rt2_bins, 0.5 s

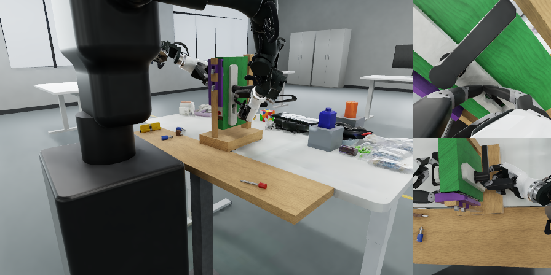R 435 -12 180, -16 99 -1, 70 11 -71, 0, tips -3 126 200, -3 147 204, -13 120 143, -34 125 145, -52 130 146. L 418 60 245, 13 -85 -51, 99 16 -1, 38, tips 11 107 207, 12 165 213, 20 120 144, 41 126 145, 59 131 145. Camera -231 -769 348, 55 78 -30, 81 -58 -1

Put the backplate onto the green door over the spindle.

0 128 128 128 128 128 128 255 128 128 128 128 128 128 128 128 128 128 128 128 128 128 128 129 122 128 128 128 128 255 128 128 128 128 128 128 128 128 128 128 128 128 128 128 128
